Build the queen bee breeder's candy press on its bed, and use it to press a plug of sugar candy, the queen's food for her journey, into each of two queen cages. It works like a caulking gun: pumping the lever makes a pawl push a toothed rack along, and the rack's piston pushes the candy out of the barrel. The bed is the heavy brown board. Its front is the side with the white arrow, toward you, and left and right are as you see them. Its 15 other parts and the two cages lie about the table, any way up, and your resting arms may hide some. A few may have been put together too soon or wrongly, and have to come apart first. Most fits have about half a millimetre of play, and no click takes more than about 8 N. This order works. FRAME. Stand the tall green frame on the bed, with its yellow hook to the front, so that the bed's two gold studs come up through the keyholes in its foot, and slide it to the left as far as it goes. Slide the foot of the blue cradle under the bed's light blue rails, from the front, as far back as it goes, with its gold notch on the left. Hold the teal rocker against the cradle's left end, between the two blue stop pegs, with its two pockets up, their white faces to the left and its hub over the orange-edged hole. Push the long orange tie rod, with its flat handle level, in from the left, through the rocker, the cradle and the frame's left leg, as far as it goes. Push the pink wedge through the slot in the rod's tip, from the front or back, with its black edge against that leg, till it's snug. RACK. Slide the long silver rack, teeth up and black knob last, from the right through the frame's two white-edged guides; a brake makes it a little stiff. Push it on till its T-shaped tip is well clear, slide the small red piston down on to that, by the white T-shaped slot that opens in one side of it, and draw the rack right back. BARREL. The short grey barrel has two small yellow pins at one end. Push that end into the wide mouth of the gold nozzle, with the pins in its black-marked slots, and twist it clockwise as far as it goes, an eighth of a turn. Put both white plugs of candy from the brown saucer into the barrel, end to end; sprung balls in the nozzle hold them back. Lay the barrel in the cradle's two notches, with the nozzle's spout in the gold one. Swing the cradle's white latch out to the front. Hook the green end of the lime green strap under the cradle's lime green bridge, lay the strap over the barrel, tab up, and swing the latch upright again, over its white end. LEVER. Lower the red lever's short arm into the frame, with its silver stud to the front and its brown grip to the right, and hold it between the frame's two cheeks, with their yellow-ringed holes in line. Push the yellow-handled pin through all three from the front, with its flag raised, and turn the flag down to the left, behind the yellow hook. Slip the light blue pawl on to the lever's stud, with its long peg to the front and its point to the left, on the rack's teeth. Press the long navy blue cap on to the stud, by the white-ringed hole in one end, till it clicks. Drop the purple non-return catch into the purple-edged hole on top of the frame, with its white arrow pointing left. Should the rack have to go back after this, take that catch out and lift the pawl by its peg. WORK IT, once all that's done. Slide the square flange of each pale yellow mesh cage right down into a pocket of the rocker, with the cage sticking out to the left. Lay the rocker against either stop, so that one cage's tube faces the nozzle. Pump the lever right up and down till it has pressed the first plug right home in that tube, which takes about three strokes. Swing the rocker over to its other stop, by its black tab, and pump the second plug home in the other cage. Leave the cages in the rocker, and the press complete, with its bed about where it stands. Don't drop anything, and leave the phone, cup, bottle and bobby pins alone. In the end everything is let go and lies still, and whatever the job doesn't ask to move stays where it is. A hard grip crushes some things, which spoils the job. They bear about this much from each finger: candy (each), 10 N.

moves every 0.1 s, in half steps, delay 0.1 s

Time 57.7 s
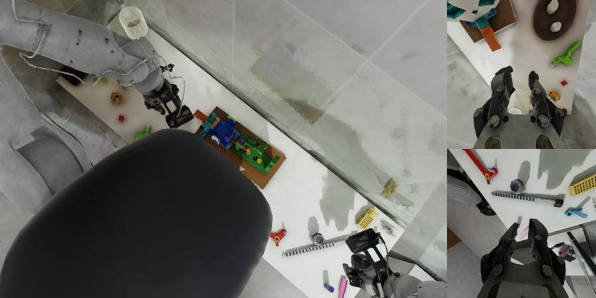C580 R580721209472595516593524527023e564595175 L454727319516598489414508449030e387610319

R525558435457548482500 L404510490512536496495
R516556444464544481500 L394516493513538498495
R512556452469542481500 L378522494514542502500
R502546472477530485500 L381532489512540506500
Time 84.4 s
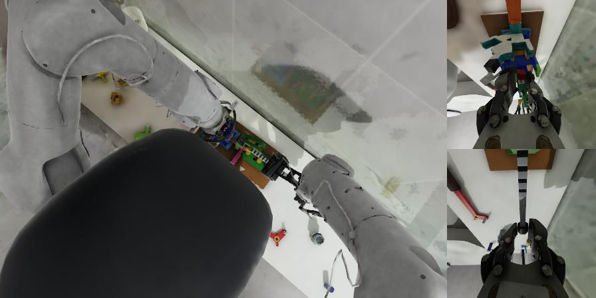C580 R553725261504600502560496580022e553595217 L497720302523597501560484578015e447587302

R495500504
R495500504
R495500504
R495500504
R497500502
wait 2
R484500512
R469502522
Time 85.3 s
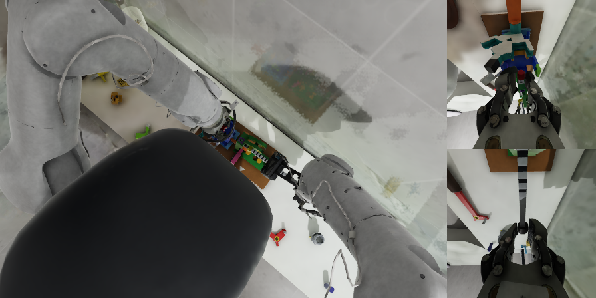C580 R552725261504600503560496580022e552595218 L497720302523597501560484578015e447587302

R461502531
R464502528
R465500527
R465500527
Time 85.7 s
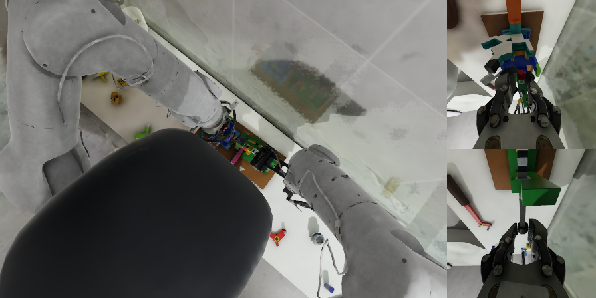C580 R545725267504600503560496580022e549596222 L497720302523597501560484578015e447587302

R480500517
R496502505
hold
hold
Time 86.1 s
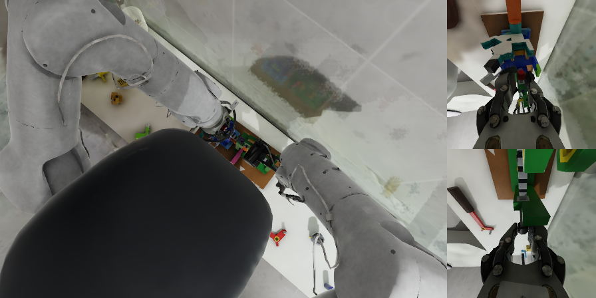C580 R541725269503600503559496580022e548596224 L497720302523597501560484578015e448587302

L496504498498498504490
L495508496496496508490
L496510498496498505490e527498476
L500508500e533496467
L496506505
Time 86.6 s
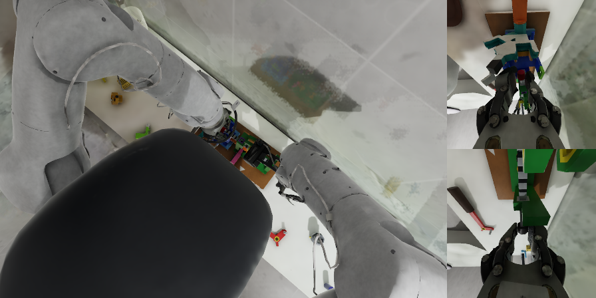C580 R541725269503600503559496580022e548596224 L497722301521598499559488580015e450587301

L500504503
L503502500
L504502499e525496470
L505502496e529494462
